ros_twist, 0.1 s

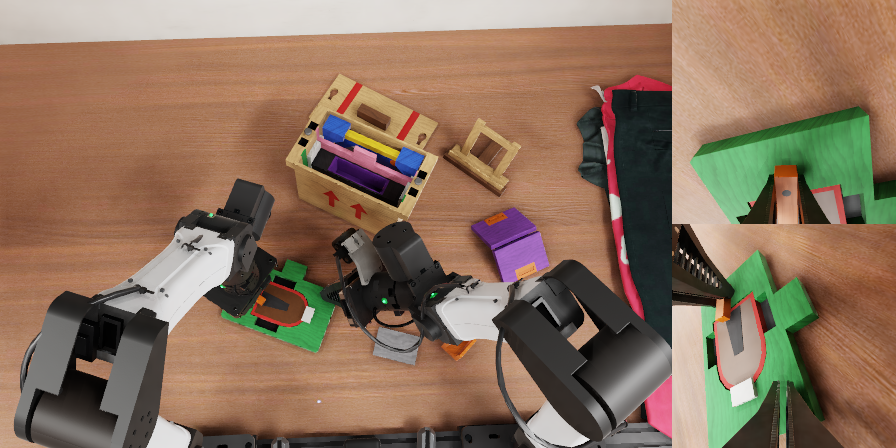R 239 36 26, 16 77 -62, 61 -57 -55, 3. L 247 161 25, 0 0 -100, 81 -58 0, 12. Camera 24 31 896, 36 -1 -93, -4 -100 0

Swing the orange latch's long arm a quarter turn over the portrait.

right_twist: {linear: {x: 0.000, y: 0.000, z: 0.000}, angular: {x: 0.00, y: 0.00, z: 0.00}}
right_gripper: {position: 0.003}
left_twist: {linear: {x: 0.000, y: 0.000, z: 0.000}, angular: {x: 0.04, y: 0.04, z: 0.18}}
left_gripper: {position: 0.000}
